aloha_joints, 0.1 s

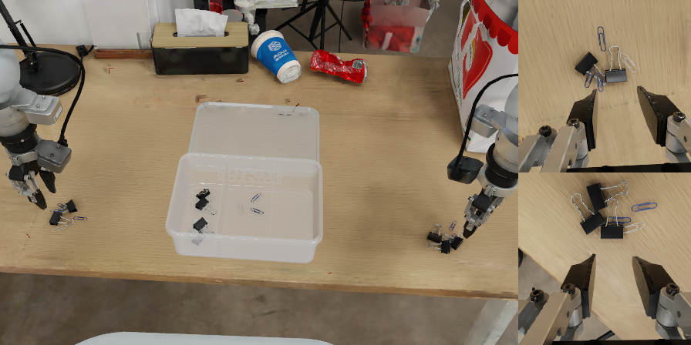R joints 59 69 -148 60 95 -26 -55, 591 -387 66, 0 0 -100, 75 -67 0, 34. L joints -48 -58 115 -47 -43 -9 72, 623 387 69, 0 0 -100, -99 16 0, 34. Camera 8 -15 865, 66 1 -75, 4 -100 1
[-0.832, -1.018, 2.000, -0.821, -0.753, -0.158, 1.262, 0.34, 1.027, 1.196, -2.581, 1.046, 1.654, -0.454, -0.960, 0.34]

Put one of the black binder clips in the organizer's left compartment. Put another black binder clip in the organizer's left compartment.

[-0.825, -1.016, 2.001, -0.803, -0.752, -0.157, 1.263, 0.34, 1.027, 1.196, -2.581, 1.046, 1.654, -0.454, -0.960, 0.35]
